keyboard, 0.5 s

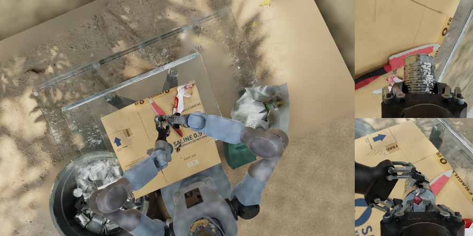R -58 1247 49, -52 85 5, 9 0 100, 20. L -86 1275 55, 3 66 75, -55 -61 56, 70. Camera 1380, 0 100 5, 100 0 0

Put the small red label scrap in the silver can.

R> a1 f1 z15 L> x21
